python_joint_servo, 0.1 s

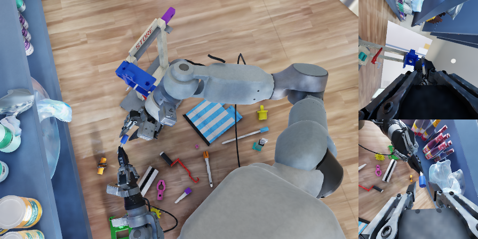R joints -37 44 -10 112 -16 2 -62, 411 -19 355, 19 67 -72, 69 43 58, 33. L joints 87 -77 -10 -92 -107 20 36, 399 20 336, 83 -50 24, 0 43 90, 7. Camera 116 44 1433, 19 -20 -96, -72 -69 0
right.servo_j([-0.642, 0.774, -0.173, 1.960, -0.282, 0.033, -1.080])
right.gripper.move(0.033)
left.servo_j([1.521, -1.336, -0.173, -1.603, -1.866, 0.343, 0.636])
left.gripper.move(0.007)

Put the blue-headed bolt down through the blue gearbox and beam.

right.servo_j([-0.641, 0.780, -0.177, 1.956, -0.288, 0.033, -1.077])
left.gripper.move(0.000)
